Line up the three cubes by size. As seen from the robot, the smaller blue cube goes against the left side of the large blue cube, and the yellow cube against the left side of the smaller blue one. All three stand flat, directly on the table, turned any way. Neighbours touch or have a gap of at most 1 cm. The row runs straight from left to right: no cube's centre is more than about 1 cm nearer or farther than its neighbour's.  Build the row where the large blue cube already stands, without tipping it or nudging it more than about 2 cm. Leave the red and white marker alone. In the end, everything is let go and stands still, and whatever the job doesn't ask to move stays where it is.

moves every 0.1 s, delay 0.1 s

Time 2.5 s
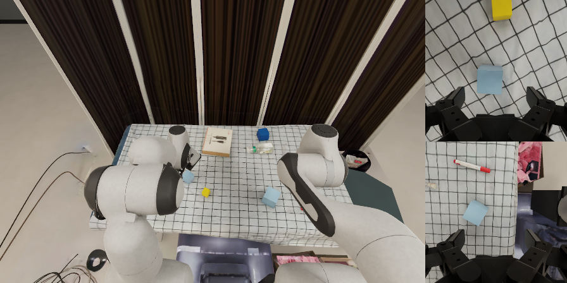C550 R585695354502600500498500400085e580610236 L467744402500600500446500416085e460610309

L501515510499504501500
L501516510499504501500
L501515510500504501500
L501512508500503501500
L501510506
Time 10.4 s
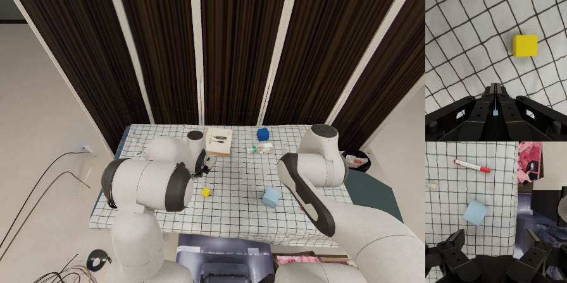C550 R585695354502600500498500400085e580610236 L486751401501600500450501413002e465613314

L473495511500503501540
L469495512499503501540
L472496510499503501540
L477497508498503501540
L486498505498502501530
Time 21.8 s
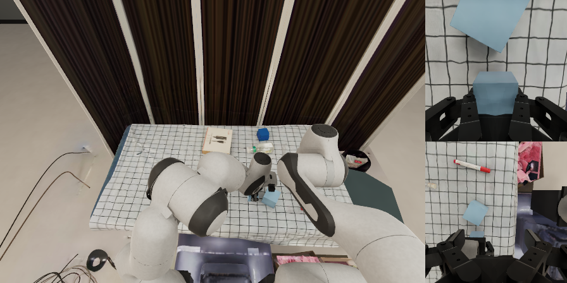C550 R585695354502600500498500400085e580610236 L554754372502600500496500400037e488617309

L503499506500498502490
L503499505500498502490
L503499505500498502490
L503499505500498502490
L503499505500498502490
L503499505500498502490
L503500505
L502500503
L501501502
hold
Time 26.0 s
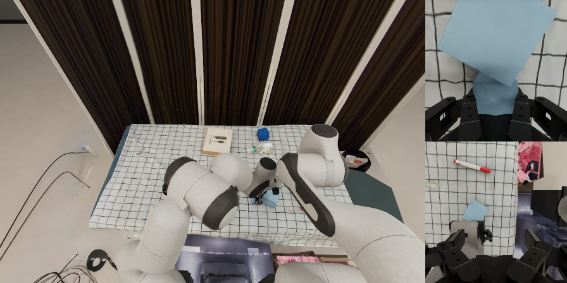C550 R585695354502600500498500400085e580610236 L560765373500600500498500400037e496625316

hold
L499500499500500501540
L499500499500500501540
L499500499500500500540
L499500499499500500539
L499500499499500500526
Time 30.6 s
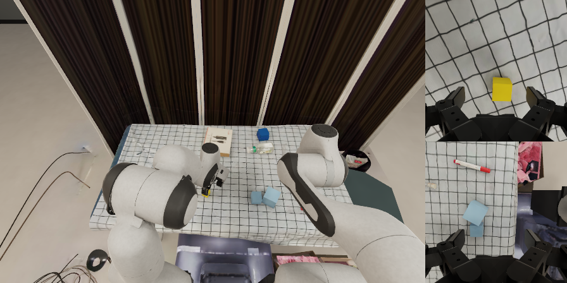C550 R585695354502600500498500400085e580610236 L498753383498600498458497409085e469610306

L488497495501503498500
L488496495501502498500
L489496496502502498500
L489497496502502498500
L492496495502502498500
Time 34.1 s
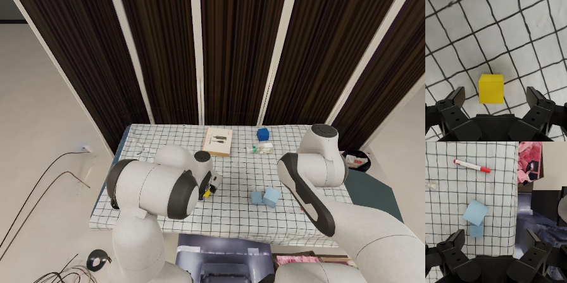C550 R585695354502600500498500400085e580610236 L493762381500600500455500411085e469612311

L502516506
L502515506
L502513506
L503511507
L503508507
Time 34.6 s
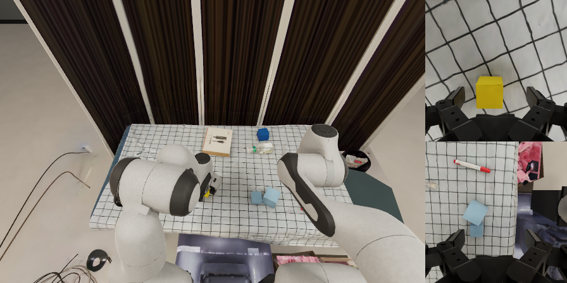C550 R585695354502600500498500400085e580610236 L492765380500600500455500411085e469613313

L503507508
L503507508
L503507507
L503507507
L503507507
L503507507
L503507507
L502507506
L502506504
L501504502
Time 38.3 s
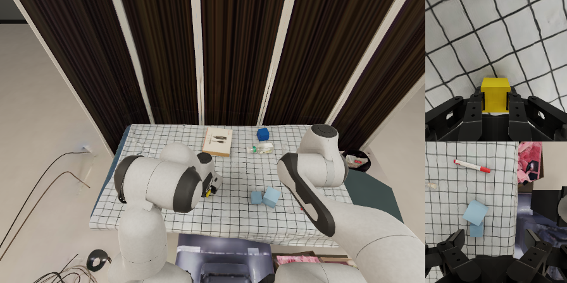C550 R585695354502600500498500400085e580610236 L493767382499600500454500411024e470615315

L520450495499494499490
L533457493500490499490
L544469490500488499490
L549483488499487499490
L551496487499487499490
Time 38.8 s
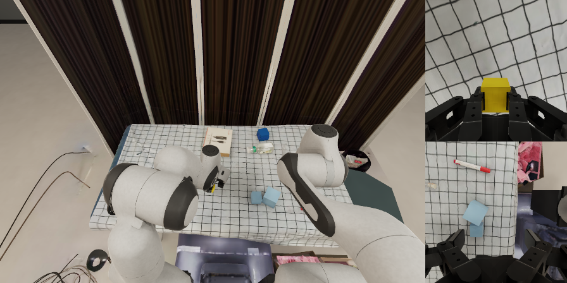C550 R585695354502600500498500400085e580610236 L502752382499600501463500407024e470609305

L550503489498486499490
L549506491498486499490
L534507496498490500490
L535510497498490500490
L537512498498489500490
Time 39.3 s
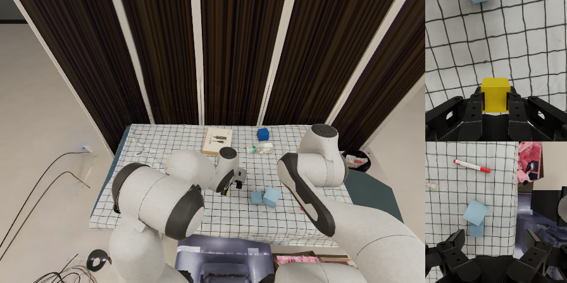C550 R585695354502600500498500400085e580610236 L519750377500600501479501402024e474609303

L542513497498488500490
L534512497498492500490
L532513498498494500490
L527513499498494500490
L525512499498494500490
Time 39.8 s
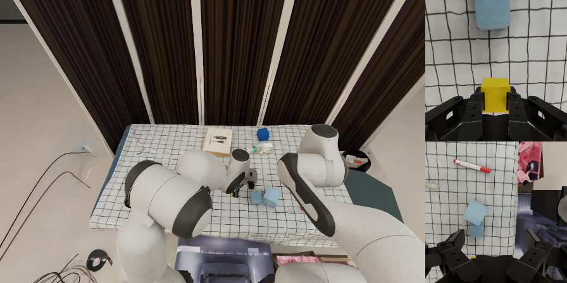C550 R585695354502600500498500400085e580610236 L532751375500600501491501400024e479612305

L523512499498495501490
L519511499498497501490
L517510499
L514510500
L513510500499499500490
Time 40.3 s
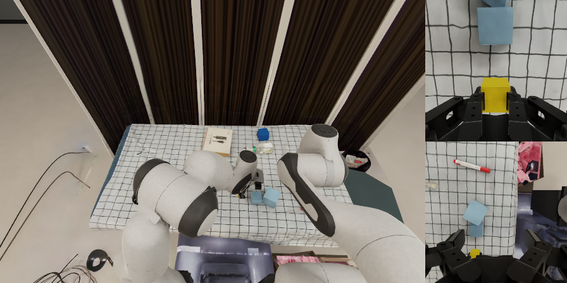C550 R585695354502600500498500400085e580610236 L538753374500600501497501400024e482613307

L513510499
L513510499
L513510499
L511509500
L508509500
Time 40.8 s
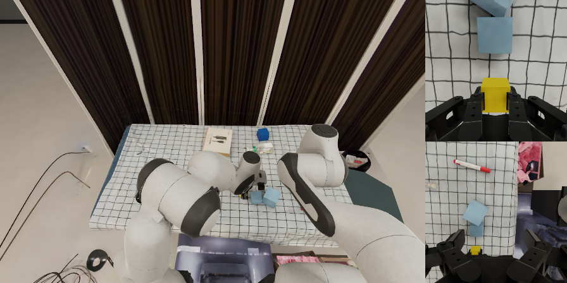C550 R585695354502600500498500400085e580610236 L541753374500600501498501400024e483614307

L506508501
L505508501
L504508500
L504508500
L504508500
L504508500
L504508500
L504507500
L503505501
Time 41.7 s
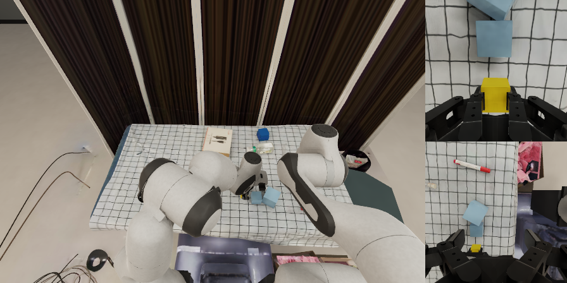C550 R585695354502600500498500400085e580610236 L542755373499600500497500400024e484615308

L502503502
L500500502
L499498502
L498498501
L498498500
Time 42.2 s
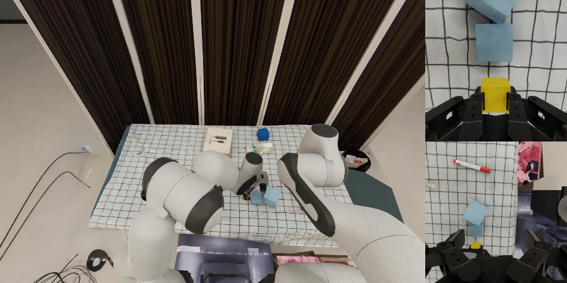C550 R585695354502600500498500400085e580610236 L544756374499600500497500400024e486616310

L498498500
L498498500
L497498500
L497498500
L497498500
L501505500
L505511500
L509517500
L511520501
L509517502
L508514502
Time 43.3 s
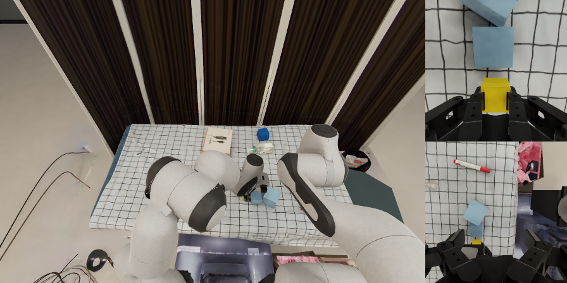C550 R585695354502600500498500400085e580610236 L545760373499600499497499400024e487618312

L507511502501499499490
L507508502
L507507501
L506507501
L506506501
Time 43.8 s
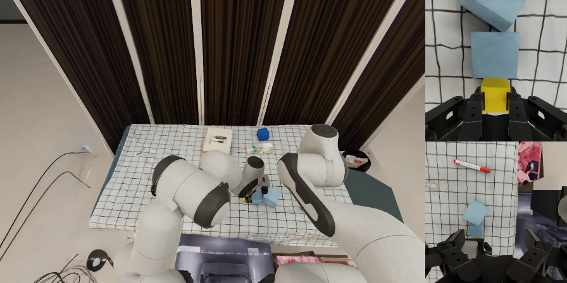C550 R585695354502600500498500400085e580610236 L547765373500600499498499400024e490621315

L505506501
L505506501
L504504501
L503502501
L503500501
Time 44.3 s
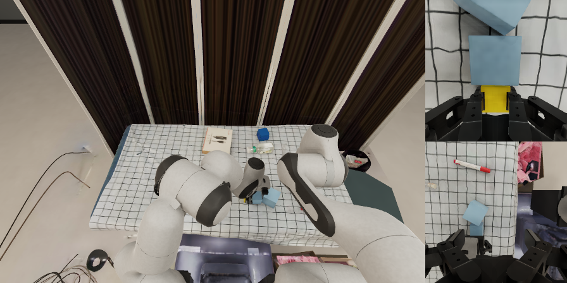C550 R585695354502600500498500400085e580610236 L548767373500600498499498400024e491623316

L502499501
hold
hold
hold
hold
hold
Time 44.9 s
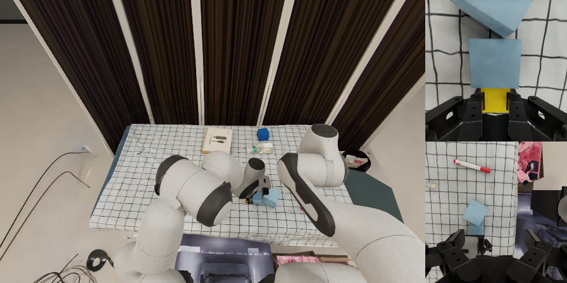C550 R585695354502600500498500400085e580610236 L549767373500600499498499400024e491623316

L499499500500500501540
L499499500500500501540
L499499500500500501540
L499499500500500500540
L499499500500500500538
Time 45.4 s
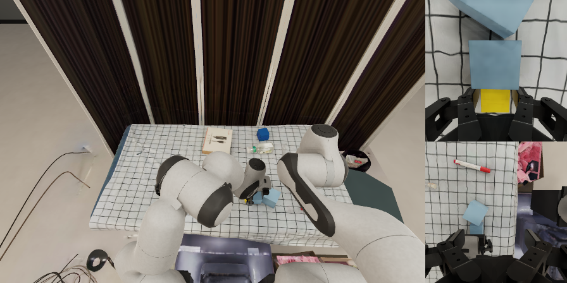C550 R585695354502600500498500400085e580610236 L549767373500600500498500400053e492623316

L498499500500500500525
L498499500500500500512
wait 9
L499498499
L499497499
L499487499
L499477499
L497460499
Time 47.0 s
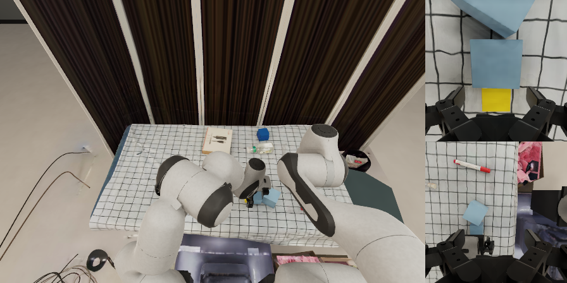C550 R585695354502600500498500400085e580610236 L549767374500600500498500400085e491622315

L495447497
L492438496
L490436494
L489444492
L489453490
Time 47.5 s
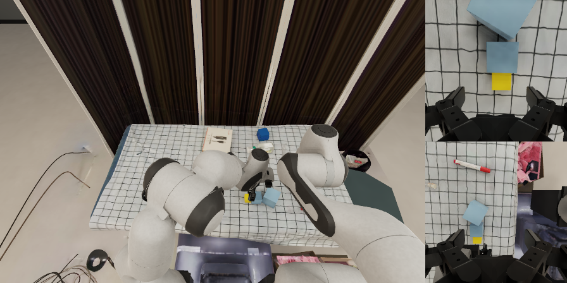C550 R585695354502600500498500400085e580610236 L549749376499600502499502400085e486615308

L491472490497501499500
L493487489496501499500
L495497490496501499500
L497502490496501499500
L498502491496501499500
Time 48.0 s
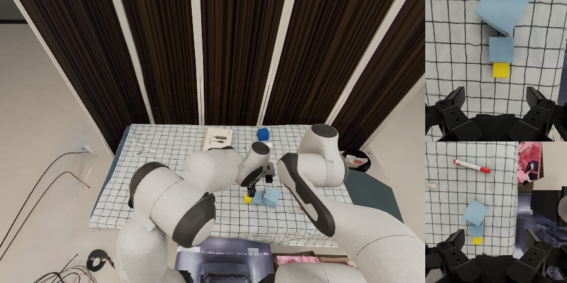C550 R585695354502600500498500400085e580610236 L547739376499600503499503400085e481611302

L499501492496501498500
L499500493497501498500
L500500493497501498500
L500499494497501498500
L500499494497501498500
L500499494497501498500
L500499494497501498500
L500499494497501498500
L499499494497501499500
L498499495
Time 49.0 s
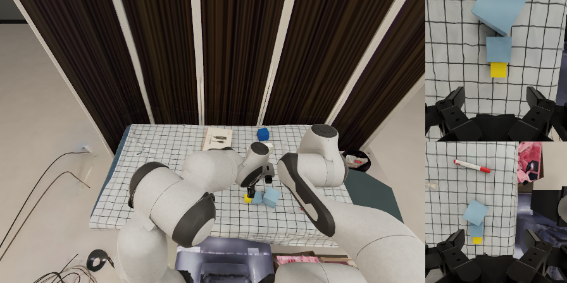C550 R585695354502600500498500400085e580610236 L547740375499600501499501400085e481611302

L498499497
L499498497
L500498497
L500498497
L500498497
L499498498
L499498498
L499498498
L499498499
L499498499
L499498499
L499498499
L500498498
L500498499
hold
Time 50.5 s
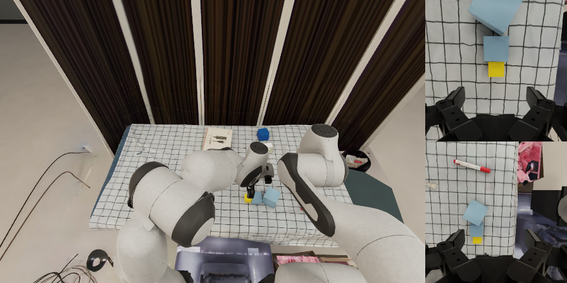C550 R585695354502600500498500400085e580610236 L546740374499600500498500400085e480611302

hold
hold
hold
hold
hold
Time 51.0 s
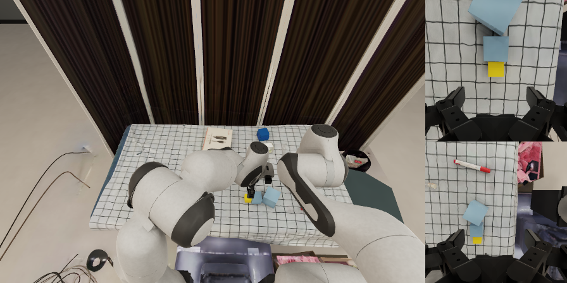C550 R585695354502600500498500400085e580610236 L546740374499600499498499400085e480611302

hold
hold
hold
hold
hold
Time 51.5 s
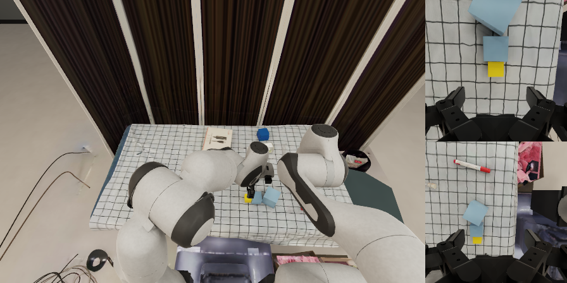C550 R585695354502600500498500400085e580610236 L546739374499600499498499400085e480611302

done
